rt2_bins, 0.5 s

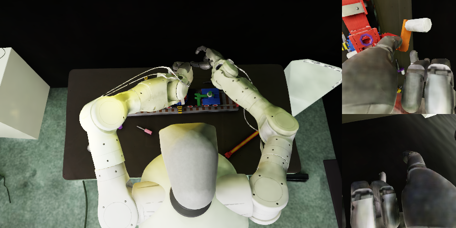R 660 -97 177, 32 70 -64, -87 49 10, 52, tips -37 -65 203, -34 -125 202, -15 -76 99, 4 -80 92, 22 -87 79. L 561 -3 211, 53 35 -77, 61 -79 5, 29, tips -35 85 195, -32 121 194, -12 79 97, 5 80 91, 24 86 80. Camera 3 52 1301, 32 -1 -95, -7 -100 -1

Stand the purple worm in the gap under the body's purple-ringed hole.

0 128 128 128 128 128 128 109 128 128 128 128 128 128 128 128 128 128 128 128 128 128 128 126 134 148 125 129 131 172 128 128 128 128 128 128 128 128 128 128 128 128 128 128 128
